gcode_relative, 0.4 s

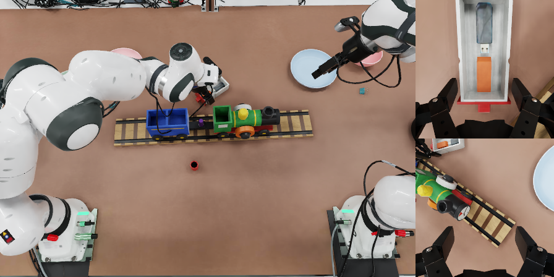R 444 -362 242, -1 45 -89, 52 -76 -39, 83. L 491 36 19, 12 -18 -98, -79 -61 1, 80. Camera -94 16 1035, 36 1 -93, -1 -100 -1

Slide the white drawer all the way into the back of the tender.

T1 G91 G1 X0.0 Y0.0 Z0.0 A0.0 B0.0 C0.0 S83.0
T2 G91 G1 X-0.2 Y-0.3 Z0.4
